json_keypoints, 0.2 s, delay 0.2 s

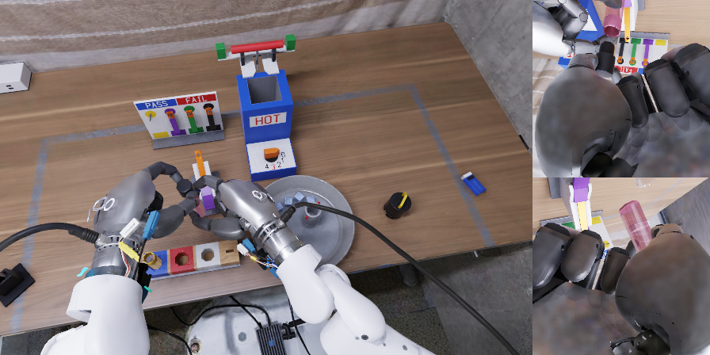R 442 95 161, 25 88 -39, -96 26 -3, 22, tips -11 -153 233, -7 -178 232, 4 -143 136, 26 -145 127, 36 -153 115. L 439 93 242, 31 -50 -81, 85 52 1, 22, tips -46 155 222, -46 185 224, -16 144 127, 5 147 123, 21 152 116. Camera 171 6 763, 45 -9 -89, -20 -98 0
{"right": {"points": [411.7, -11.0, 207.8, 462.7, 89.4, 161.3, 421.8, 100.5, 159.9], "thumb": [-11.1, -152.5, 232.9], "index": [-7.2, -178.4, 232.2], "middle": [3.6, -143.2, 136.0], "ring": [25.5, -145.2, 127.4], "little": [35.8, -152.8, 114.5]}, "left": {"points": [401.4, 152.3, 339.7, 456.7, 103.8, 242.5, 420.7, 81.7, 242.3], "thumb": [-46.2, 154.6, 222.4], "index": [-46.3, 184.9, 224.2], "middle": [-16.3, 143.6, 126.7], "ring": [5.2, 146.9, 122.9], "little": [21.4, 152.0, 115.8]}}

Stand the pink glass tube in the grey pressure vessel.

{"right": {"points": [398.3, -48.7, 207.3, 450.3, 50.2, 161.2, 423.4, 59.9, 160.4], "thumb": [-11.2, -152.0, 233.2], "index": [-7.1, -178.2, 232.2]}, "left": {"points": [397.5, 187.7, 330.8, 436.2, 129.8, 232.0, 410.7, 117.4, 233.3], "index": [-46.4, 185.1, 224.3], "ring": [5.3, 146.8, 123.0]}}
